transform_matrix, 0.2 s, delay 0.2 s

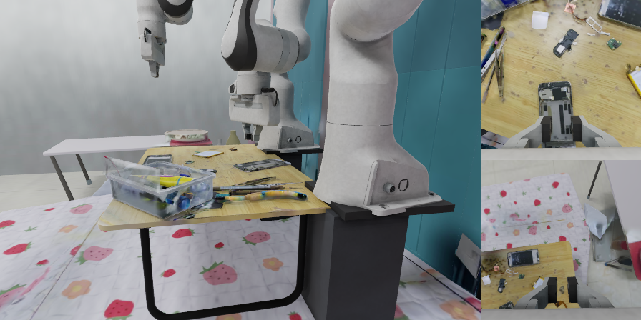R 415 -315 262, 0 2 -100, -9 -100 -2, 12. L 139 -26 84, 4 2 -100, 34 -94 0, 22. Camera 297 720 198, -16 -96 -23, -99 17 0
right matrix: 0.996 -0.094 0.003 0.415 -0.094 -0.995 0.022 -0.315 0.001 -0.023 -1.000 0.262; gripper: 0.012
left matrix: 0.938 0.344 0.040 0.139 0.344 -0.939 0.019 -0.026 0.044 -0.004 -0.999 0.084; gripper: 0.022

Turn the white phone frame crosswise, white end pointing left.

right matrix: 0.996 -0.091 -0.010 0.413 -0.091 -0.996 0.003 -0.319 -0.010 -0.002 -1.000 0.266; gripper: 0.015
left matrix: 0.921 0.390 0.000 0.110 0.390 -0.921 0.000 -0.051 0.000 0.000 -1.000 0.065; gripper: 0.020
